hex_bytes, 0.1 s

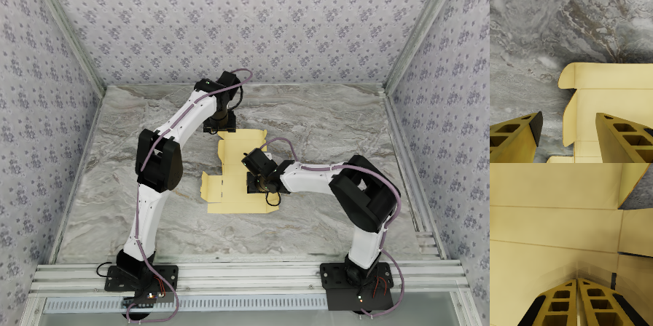R 38 927 481, -22 89 41, 98 19 12, 0. L -82 850 646, -2 97 25, 100 1 1, 48. Camera 942, 0 86 52, 100 0 0

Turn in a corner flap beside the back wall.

800800800800800800FFF8247FD8198018157F777A
